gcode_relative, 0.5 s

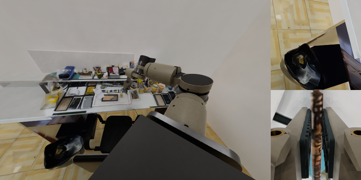R 587 -630 26, 22 -5 -97, 25 97 0, 7. L 468 450 410, 79 0 -62, 43 -71 55, 76. Base. Head -54 43. Camera 98 -44 713, 40 -65 -65, -81 -58 9

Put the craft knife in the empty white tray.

T1 G91 G1 X-2.8 Y4.7 Z91.4 A0.2 B0.4 C1.0 S1.0
T2 G91 G1 X-12.4 Y-72.6 Z-16.2 A-6.9 B10.3 C5.5 S69.9
